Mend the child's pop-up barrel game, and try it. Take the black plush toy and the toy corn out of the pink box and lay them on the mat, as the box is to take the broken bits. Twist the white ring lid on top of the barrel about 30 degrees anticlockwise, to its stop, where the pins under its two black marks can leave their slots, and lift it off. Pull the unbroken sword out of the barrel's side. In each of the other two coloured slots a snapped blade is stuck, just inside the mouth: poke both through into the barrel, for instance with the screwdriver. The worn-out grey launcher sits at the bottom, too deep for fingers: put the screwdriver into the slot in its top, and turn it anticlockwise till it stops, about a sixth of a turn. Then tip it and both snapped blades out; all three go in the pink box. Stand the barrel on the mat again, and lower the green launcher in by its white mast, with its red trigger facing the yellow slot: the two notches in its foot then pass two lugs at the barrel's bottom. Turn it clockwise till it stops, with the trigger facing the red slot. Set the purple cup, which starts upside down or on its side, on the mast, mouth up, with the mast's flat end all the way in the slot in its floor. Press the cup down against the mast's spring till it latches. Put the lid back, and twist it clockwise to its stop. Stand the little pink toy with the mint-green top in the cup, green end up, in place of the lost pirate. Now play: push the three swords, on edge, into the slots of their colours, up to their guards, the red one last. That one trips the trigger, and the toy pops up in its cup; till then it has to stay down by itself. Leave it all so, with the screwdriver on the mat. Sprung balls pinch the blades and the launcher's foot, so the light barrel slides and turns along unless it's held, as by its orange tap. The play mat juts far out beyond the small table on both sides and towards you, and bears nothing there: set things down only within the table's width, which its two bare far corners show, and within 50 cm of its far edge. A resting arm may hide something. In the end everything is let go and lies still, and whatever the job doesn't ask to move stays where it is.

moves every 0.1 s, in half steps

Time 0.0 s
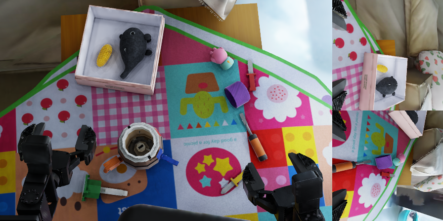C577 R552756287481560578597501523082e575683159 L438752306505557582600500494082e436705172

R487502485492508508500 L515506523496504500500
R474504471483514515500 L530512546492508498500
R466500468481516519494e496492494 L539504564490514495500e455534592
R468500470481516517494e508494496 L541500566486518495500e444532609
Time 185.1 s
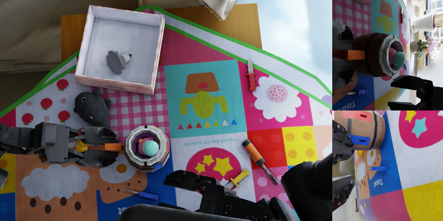C577 R492760265423560521474501403039e592661284 L466765290588548500500500400016e394695217

R496536492498496494500
R498530494498496496500
R500520496
R498516498498498498495
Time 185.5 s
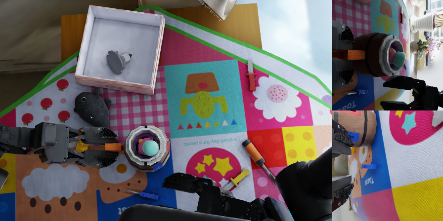C577 R492765263424562519476500403039e590664284 L466765290588548500500500400016e394695217

R498516498498498498495
R498516498
R500516498500500498500
R498516498498500496500
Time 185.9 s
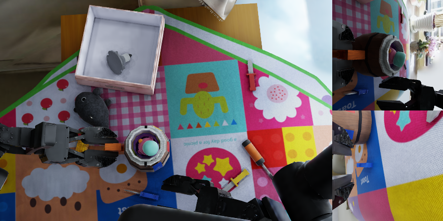C577 R491768263425563518477500403035e588666284 L466765290588548500500500400016e394695217

R498514498
R498508498
R500506498
hold
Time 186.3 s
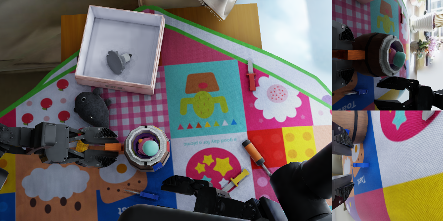C577 R491770263426564518477500403035e587667284 L466765290588548500500500400016e394695217

hold
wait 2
R488510503
R478520505
R482516505
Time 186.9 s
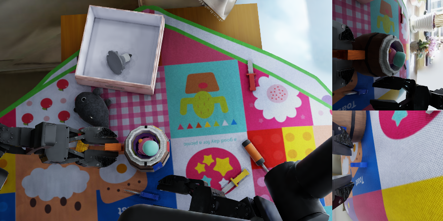C577 R488772263425564518477500403035e585669284 L466765290588548500500500400016e394695217

R484514503
R484514503
R484512503
R488512503
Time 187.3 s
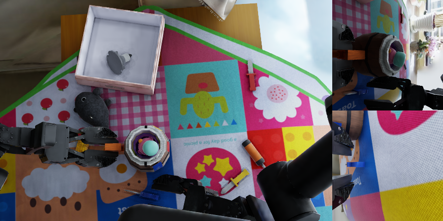C577 R485775264425564518477500403035e582671284 L466765290588548500500500400016e394695217

R494508504
R494506502
R492508504
R490510501
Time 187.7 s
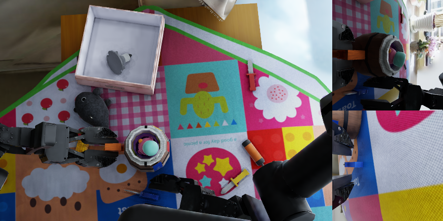C577 R484776265425564518477500403035e581673284 L466765290588548500500500400016e394695217

R494508502
R496504502
hold
R500502500500500500466
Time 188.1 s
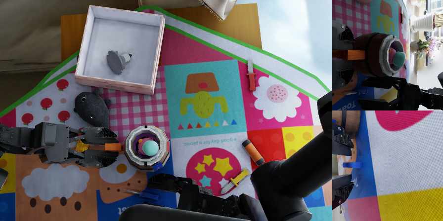C577 R483777265425564518477500403030e580673284 L466765290588548500500500400016e394695217

R500502500500500500466
R500500500500500500475
R500500500500500500492
R500500500500500500492
R500500500500500500492
R500474500
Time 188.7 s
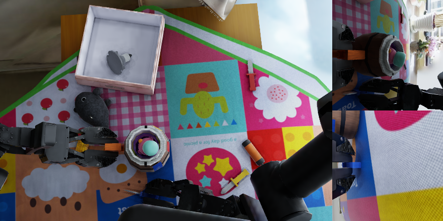C577 R483777265425564517477500403010e580673284 L466765290588548500500500400016e394695217

R500450498
R519448483500508498492
R540460464498516498491
R532480466498510498492
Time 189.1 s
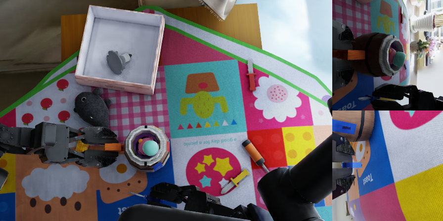C577 R486768261427564523471500404010e584669284 L466765290588548500500500400016e394695217

R523492477496518496492
R523494487496532496492
R523494481494538496492
R521496485496538498492
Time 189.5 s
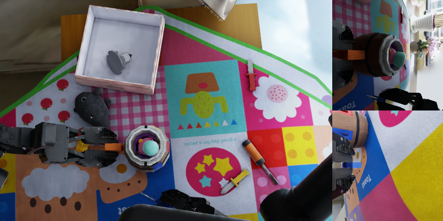C577 R492766260436567538450500414010e586675281 L466765290588548500500500400016e394695217

R517496489496536498492e514548465
R516498493494536496492
R514498499494538496492
R514498503496538498492
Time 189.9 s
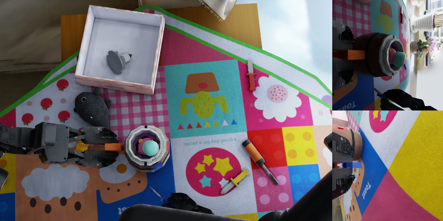C577 R496766260450570552428500430010e587683274 L466765290588548500500500400016e394695217

R512498507496538498492
R511502513496538496492
R504500508498522498492
R500500506500508500492e507510486
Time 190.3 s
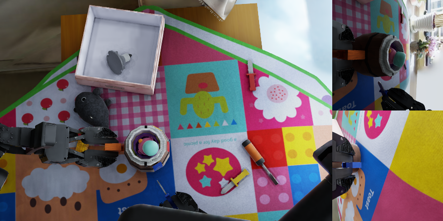C577 R497766262463572559416501446010e585690270 L466765290588548500500500400016e394695217

R503502512500506500492e513504491
R505502516
R505502516500506500491
R505502516500506498492
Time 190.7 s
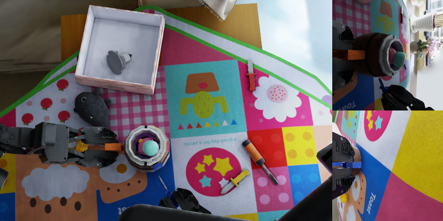C577 R498766264464572560414500449010e587690269 L466765290588548500500500400016e394695217

R503500514
R502500508
R502500504
hold
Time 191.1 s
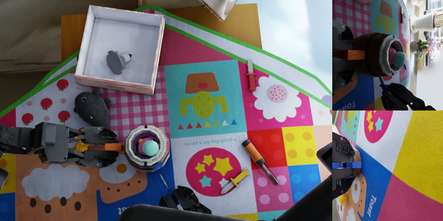C577 R498766265466572560413501450010e587690269 L466765290588548500500500400016e394695217

hold
R502498508500502500491
R501498514
R499498512498500500492
R497498510
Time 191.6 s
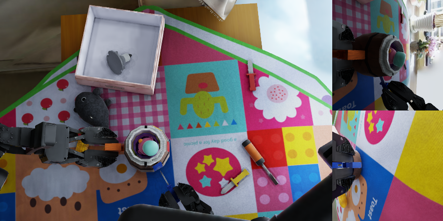C577 R498766267466573560413501451010e587689270 L466765290588548500500500400016e394695217

R493496512
R491498514
R491498514
R491498514
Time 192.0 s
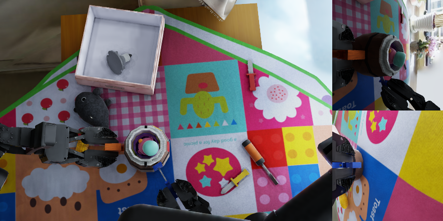C577 R497766269466573560413500451010e586688271 L466765290588548500500500400016e394695217

R493498514
R493500514
R491500514
R491500518
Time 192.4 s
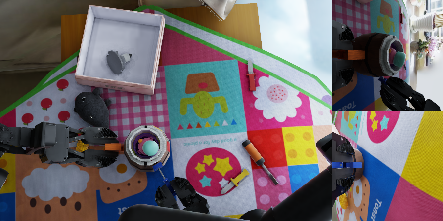C577 R496766271467573559413500451009e586688272 L466765290588548500500500400016e394695217

R489498519e500502498
R491498516e500502498
R491498514
R491498516
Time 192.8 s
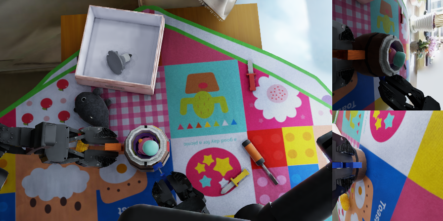C577 R494766274467573559413500451009e586687272 L466765290588548500501500400016e394695217

R491498516
R491498516
R491498516
R491498516
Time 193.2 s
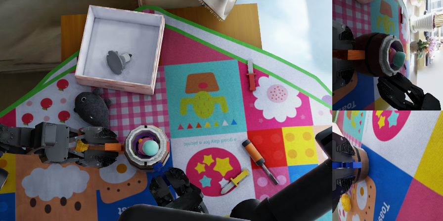C577 R493766276466573559413500451010e585687273 L466765290588548500501500400016e394695217

R493498514
R495498510
R496498506
R496498506
R500500500
hold
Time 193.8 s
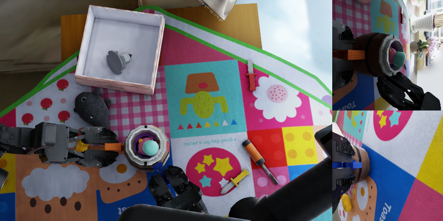C577 R493766277467573559413500451010e585686273 L466765290588548500501500400016e394695217

hold
hold
hold
R500500502500500500515
R500500502500500500515
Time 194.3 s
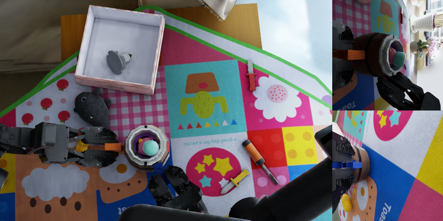C577 R493766277466573560413500450014e585687273 L466765290588548500501500400016e394695217

R500500500500500500512
R500500500500500500505
hold
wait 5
R509478482
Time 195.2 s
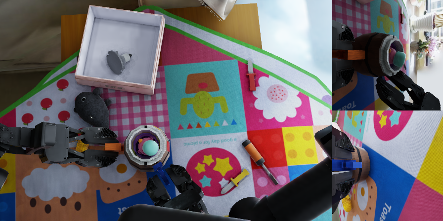C577 R493765276467573560413501451022e585686273 L466765290588548500501500400016e394695217

R518458467
R530460470490510501500
R539470484482520503500
R538482508480526505500
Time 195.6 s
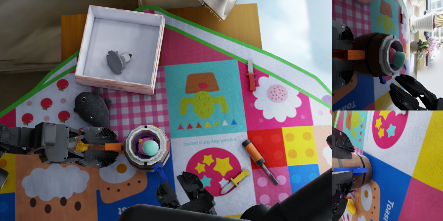C577 R499760272471576557410497458022e590685272 L466765290588548500501500400016e394695217

R531494522478530505500
R531500528478532505500
R531498526478530507500e537490482
R533500520478530507505e537492480
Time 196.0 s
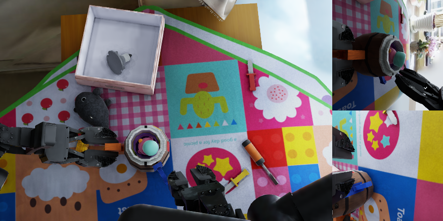C577 R507760277481586548402488483022e597682270 L466765290588548500501500400016e394695217

R533502518478532507505
R531504514478532505505
R533504514478530505500
R534504510478530507500
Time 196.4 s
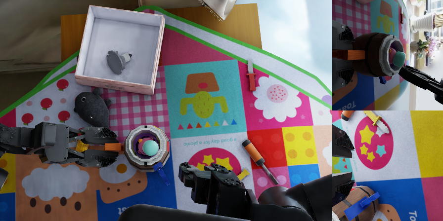C577 R515762280488593536402484508027e603679267 L466765290588548500501500400016e394695217

R536504510478532505500
R534504506478530505500
R534504506478530507500
R536506502478532505505
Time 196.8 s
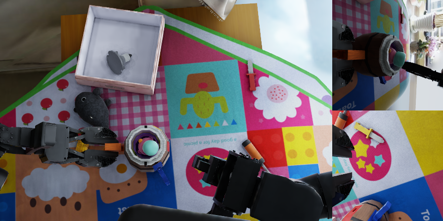C577 R523763281491597521407485533028e608676264 L466765290588548500501500400016e394695217

R536506502480532505505
R536508498478530505505
R538510496478530505500
R538510496480532505500e528492469
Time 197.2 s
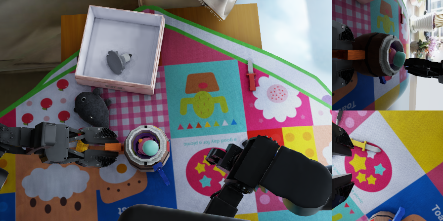C577 R529765280491599508416488553032e613673260 L466765290588548500501500400016e394695217

R538510494480530503500
R524508497486518503500
R518506501492514502500
R520506493490514501500
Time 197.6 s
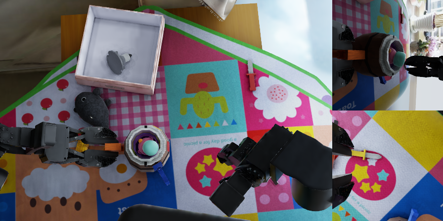C577 R535767279490599498426493566033e616672256 L466765290588548500501500400016e394695217

R521506491490514501500
R516506495492512502500
R512506497494508502500
R514504497494508502500
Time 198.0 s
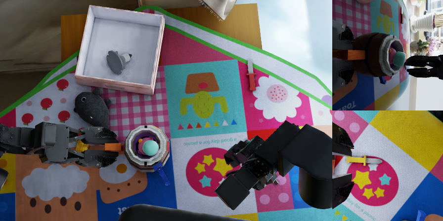C577 R538768277488599492432497573033e618671254 L466765290588548500501500400016e394695217

R512504495492510502500
R512506495492510502500
R510504499496506500500
R506502498
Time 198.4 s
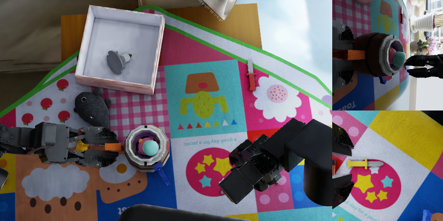C577 R540769277487598489436500577033e619670253 L466765290588548500501500400016e394695217

hold
hold
hold
R498518496
R496534494
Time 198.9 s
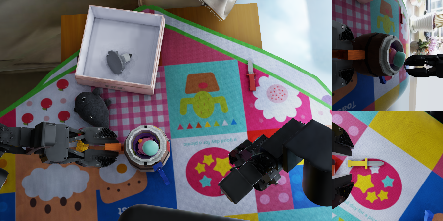C577 R540771277487599490437500577033e619670253 L466765290588548500501500400016e394695217

R498530492
R500524492
R498524496
R496524494
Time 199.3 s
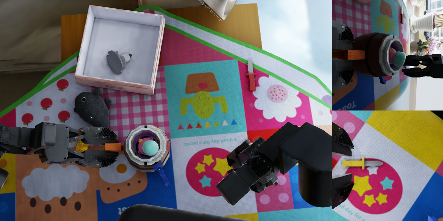C577 R540775276487599489437500577033e618673254 L466765290588548500501500400016e394695217

R498520494
R498512496
R500512496
R498514494
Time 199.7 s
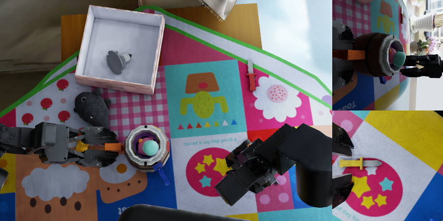C577 R540778276487599489437500577033e617674254 L466765290588548500501500400016e394695217

R498518494
R498516494
R500510496
R500504496
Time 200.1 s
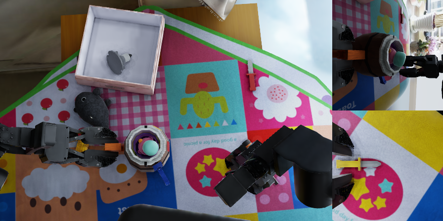C577 R539780275487599489437500577033e616675254 L466765290588548500501500400016e394695217

R498504496500500500467
R498504496500500500467
R498502496498500500476
R500500498500500500490
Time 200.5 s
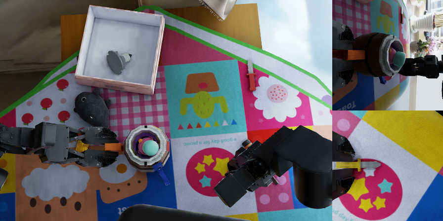C577 R539780275487599489437500577011e616675254 L466765290588548500501500400016e394695217

R500498498500500500490
R500500498500500500490
hold
hold
R500474500500498502490
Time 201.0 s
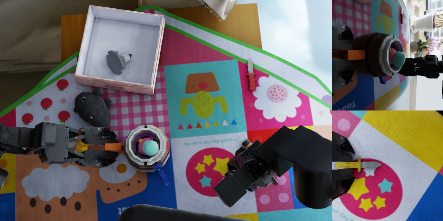C577 R539779275487599489437500577011e617674254 L466765290588548500501500400016e394695217

R498450504502498504490
R488452529513496515490
R479468549523494525490
R483482551525494527490
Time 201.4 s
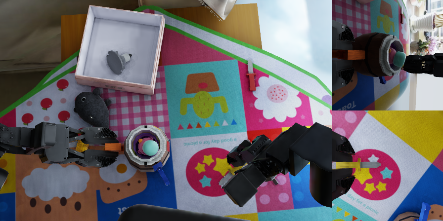C577 R536771281474597499435484574011e621669251 L466765290588548500501500400016e394695217

R481488547525494527490
R484494545523496525490
R484494545523496525490
R482496543523494525490
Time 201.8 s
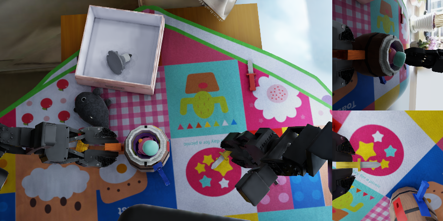C577 R531769291455588514438458567011e624666247 L466765290588548500501500400016e394695217

R480498541523494525490
R478498539523494525490
R478498539523494525490
R474500537523494527490
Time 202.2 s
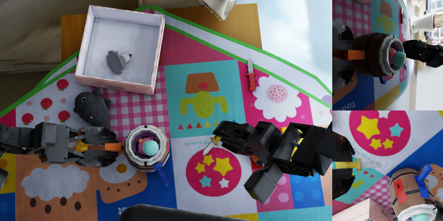C577 R526767300438574526446435554011e624667247 L466765290588548500501500400016e394695217

R474502535523494527490
R472504531523494525490
R470504528523494525490e480538501
R469506524523494525490e476544503
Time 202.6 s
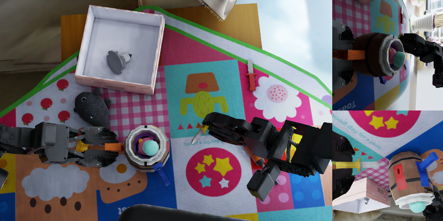C577 R518766306423554534459417538011e620674248 L466765290588548500501500400016e394695217

R468504530523496525490
R466504528523496525490
R464504528523496525490
R463506524521494525490
